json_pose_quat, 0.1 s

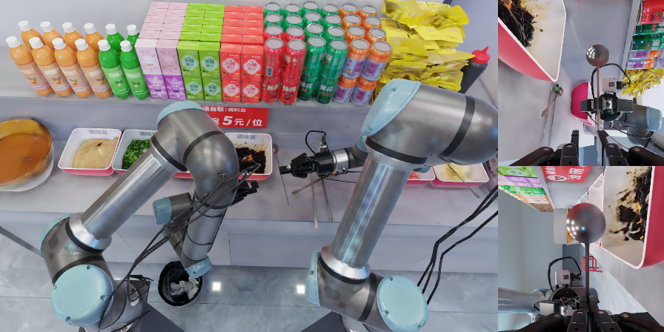R 444 -125 171, -17 98 -14, 3 -14 -99, 5. L 375 -25 165, 40 -90 -18, 4 -18 98, 23. Camera -132 1 1052, 56 -1 -83, 2 -100 3
{"right": {"position": [0.444, -0.125, 0.171], "rotation": [0.653, -0.752, -0.067, 0.056], "gripper": 0.005}, "left": {"position": [0.375, -0.025, 0.165], "rotation": [0.622, 0.755, 0.148, 0.144], "gripper": 0.023}}

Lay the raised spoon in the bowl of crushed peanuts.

{"right": {"gripper": 0.000}, "left": {"position": [0.366, -0.046, 0.167], "rotation": [0.652, 0.729, 0.151, 0.147]}}
